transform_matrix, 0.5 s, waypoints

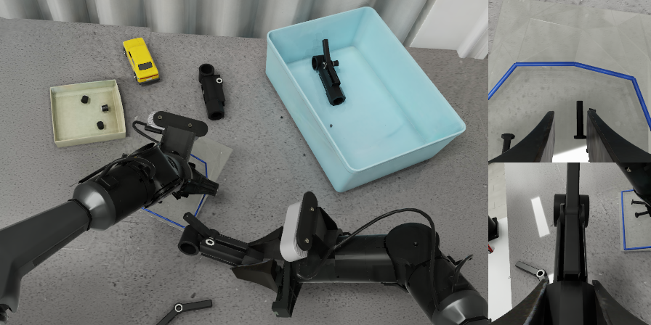R 204 -80 102, 13 85 -52, 93 -29 -24, 30. L 381 30 19, 48 -10 -87, -28 -96 -4, 21. Camera 0 -3 714, 50 -10 -86, -2 -99 11
right matrix: 0.354 0.926 0.131 0.204 0.447 -0.291 0.846 -0.080 0.821 -0.241 -0.517 0.102; gripper: 0.030
left matrix: 0.835 -0.278 0.475 0.381 -0.263 -0.960 -0.100 0.030 0.484 -0.042 -0.874 0.019; gripper: 0.021

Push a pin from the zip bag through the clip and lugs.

right gripper: 0.000
left matrix: 0.851 -0.264 0.453 0.376 -0.236 -0.964 -0.119 0.025 0.468 -0.006 -0.884 0.016
